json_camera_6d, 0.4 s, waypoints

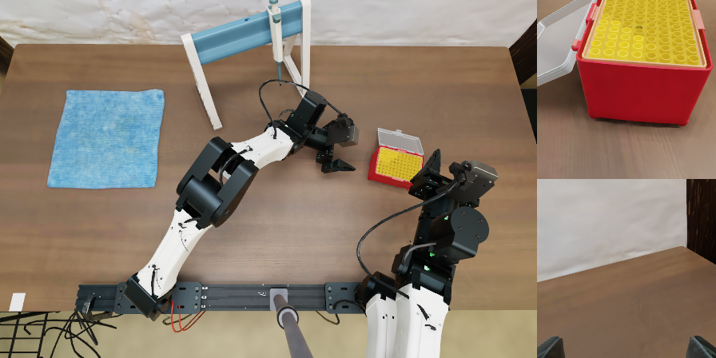R 363 -35 589, 41 -83 37, 91 42 -6, 57. L 225 -72 790, 91 29 30, -18 93 -33, 95. Camera 788, 1 -30 -95
{"right": {"position": [0.363, -0.035, 0.589], "rotation": [0.103, -0.359, -0.928, 0.907, 0.417, -0.061], "gripper": 0.057}, "left": {"position": [0.225, -0.072, 0.790], "rotation": [0.376, -0.242, -0.895, -0.185, 0.926, -0.328], "gripper": 0.095}}

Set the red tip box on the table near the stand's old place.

{"done": true}
